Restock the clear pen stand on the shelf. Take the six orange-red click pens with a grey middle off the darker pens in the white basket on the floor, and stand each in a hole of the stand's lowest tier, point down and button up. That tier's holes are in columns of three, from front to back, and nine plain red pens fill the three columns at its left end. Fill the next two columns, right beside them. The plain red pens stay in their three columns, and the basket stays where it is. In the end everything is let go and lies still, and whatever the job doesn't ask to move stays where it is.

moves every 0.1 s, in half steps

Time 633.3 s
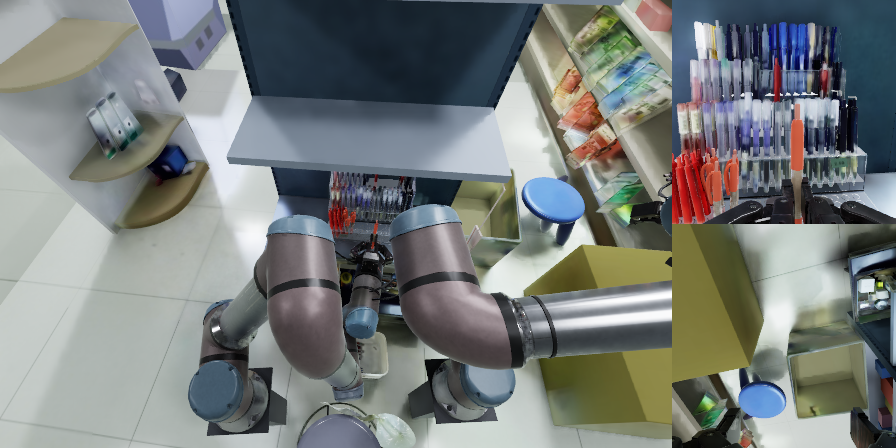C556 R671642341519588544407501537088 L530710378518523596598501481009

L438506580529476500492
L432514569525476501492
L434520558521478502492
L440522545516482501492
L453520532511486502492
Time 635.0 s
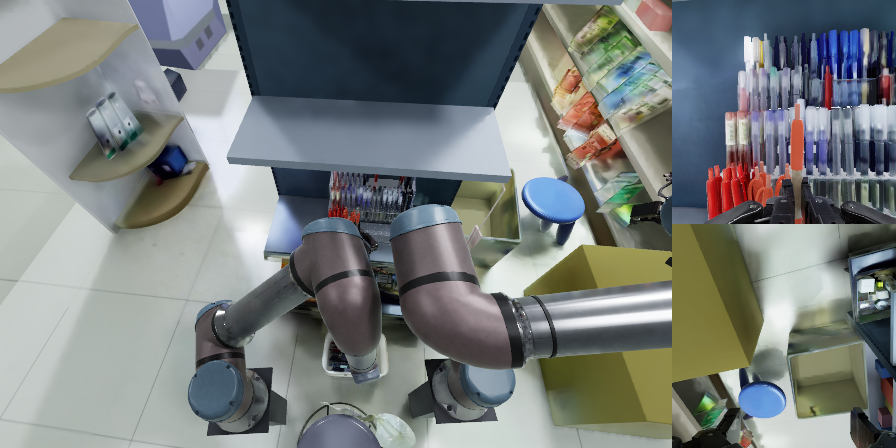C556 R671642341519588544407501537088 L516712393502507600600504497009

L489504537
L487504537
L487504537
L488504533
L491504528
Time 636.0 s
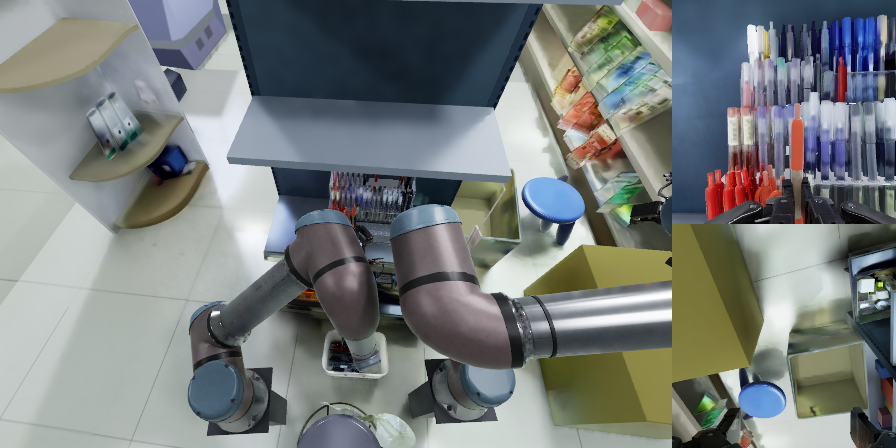C556 R671642341519588544407501537088 L514714400502507600600504497009

L500514502
L500516500
L500518500
L500524500
L500528500
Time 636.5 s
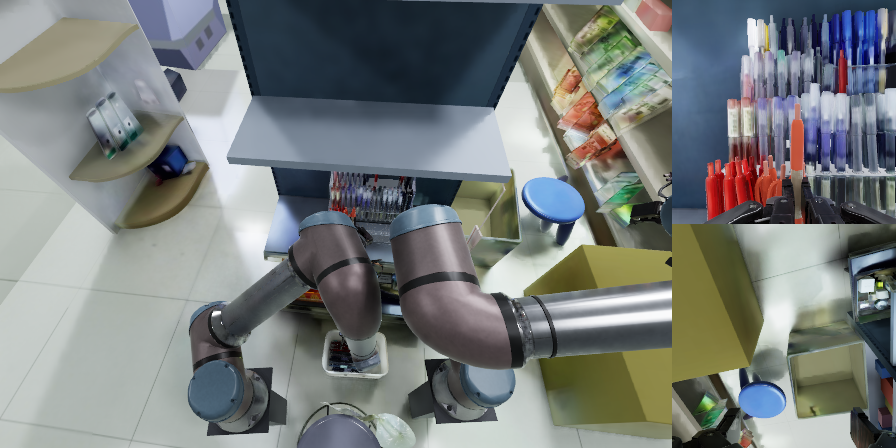C556 R671642341519588544407501537088 L513717400502507600600504497009

L500534502
L500536502
L500538502
L500538500
L500538500
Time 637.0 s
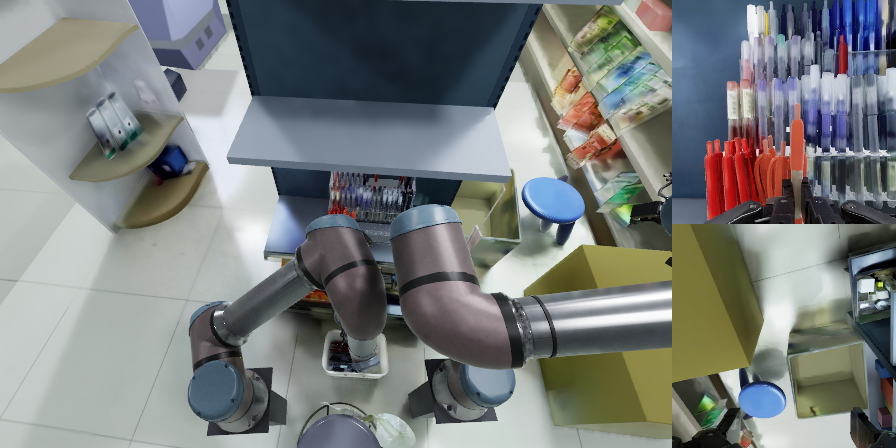C556 R671642341519588544407501537088 L513722401502507600600504497009

L500538500
L502532500
L502526500
L502516500500502500514
L502510500500502500508
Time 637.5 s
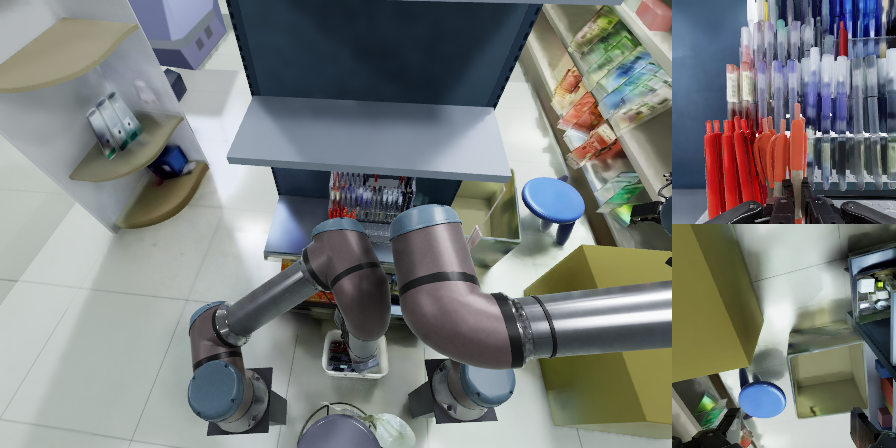C556 R671642341519588544407501537088 L513727400502507600600504497009

L504504499500502500508
L504502499500500500508
L503500493
L504500489
L502498481
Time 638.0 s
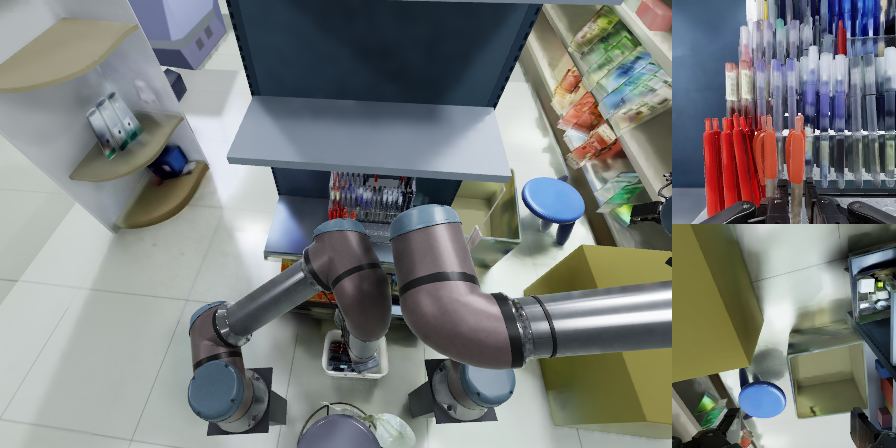C556 R671642341519588544407501537088 L514727400503507600600504497017

L503498475
L501496475
L503494475
L504490477
L504488479
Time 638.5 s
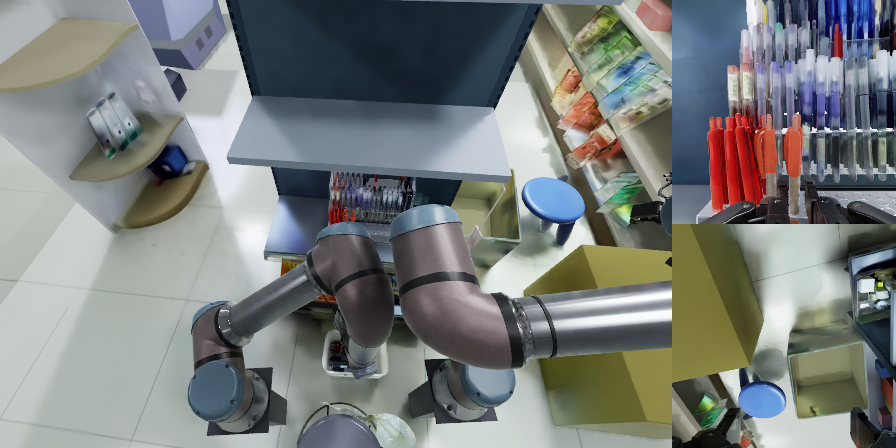C556 R671642341519588544407501537088 L514727397502507600600504497017

L504490481
L506484478
L506480478
L506472478
L506468478
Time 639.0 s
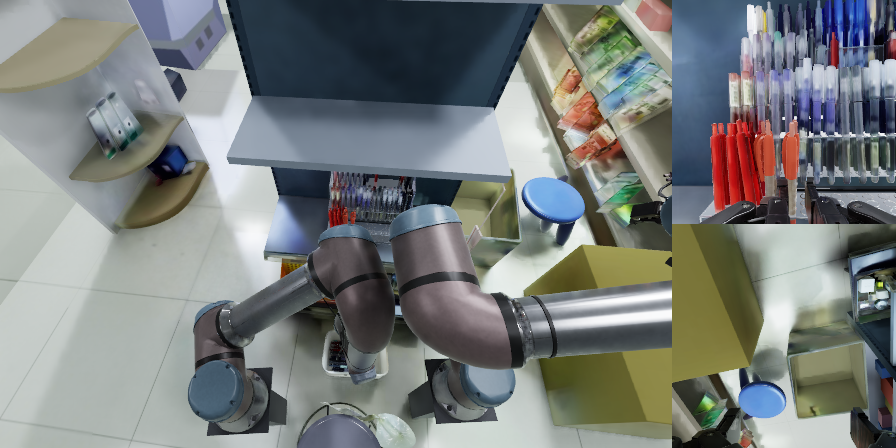C556 R671642341519588544407501537088 L514725394502507600600504497017

L505472485
L504480489
L503486493
L503492495
L502494498
